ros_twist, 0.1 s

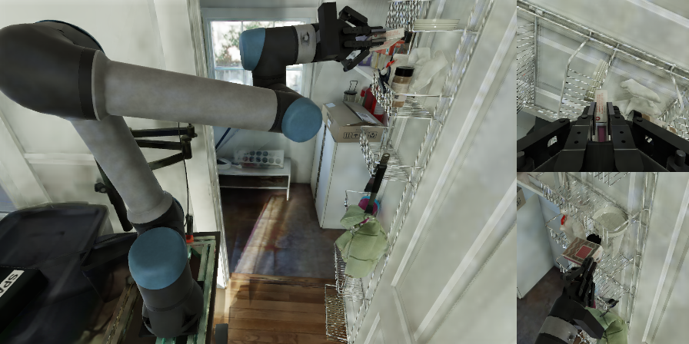R 492 242 611, 98 16 7, 12 -38 -92, 12. Camera 196 -374 659, 5 84 -54, 100 -6 0

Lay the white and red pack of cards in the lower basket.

twist: {linear: {x: -0.054, y: 0.303, z: -0.221}, angular: {x: -0.88, y: -0.26, z: 0.14}}
gripper: {position: 0.000}
